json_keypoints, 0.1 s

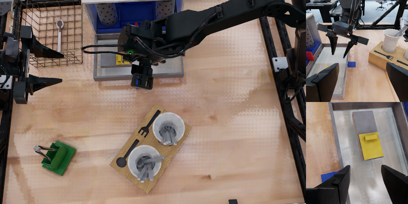R 65 16 97, 30 43 -85, 95 -22 23, 39. L -6 200 221, -1 -95 -31, -100 1 0, 59. Camera -312 -15 791, 33 -1 -94, -7 -100 -1
{"right": {"points": [28.5, -35.7, 199.4, 36.6, 22.3, 90.5, 93.0, 9.0, 103.9]}, "left": {"points": [-4.4, 313.6, 258.3, -45.5, 200.1, 220.7, 33.9, 199.1, 220.8]}}

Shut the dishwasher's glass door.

{"right": {"points": [1.1, -85.5, 185.8, 24.6, -12.9, 88.5, 78.5, -32.8, 105.1]}, "left": {"points": [-4.3, 313.6, 258.4, -45.4, 200.1, 220.8, 34.2, 199.1, 220.9]}}
